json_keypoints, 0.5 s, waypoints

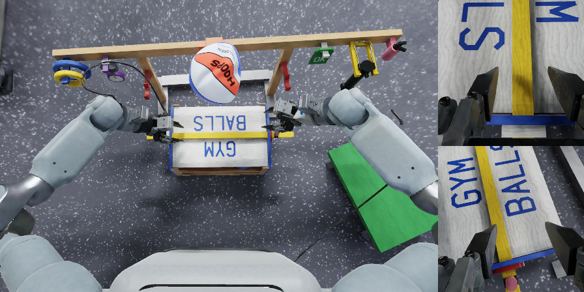R 473 -157 274, 16 60 -78, 98 -19 6, 50. L 448 134 191, 1 -64 -77, -100 -2 0, 49. Camera 155 -8 1213, 24 1 -97, 0 -100 -1
{"right": {"points": [453.6, -228.4, 368.2, 438.6, -150.0, 271.9, 507.7, -163.1, 276.3]}, "left": {"points": [446.1, 210.7, 283.3, 413.1, 133.1, 191.2, 482.4, 134.3, 191.4]}}

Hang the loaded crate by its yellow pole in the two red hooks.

{"right": {"points": [449.9, -194.3, 294.7, 414.1, -125.9, 196.4, 484.1, -125.4, 196.1]}, "left": {"points": [446.2, 211.0, 283.3, 412.6, 133.3, 191.2, 482.8, 134.5, 191.3]}}
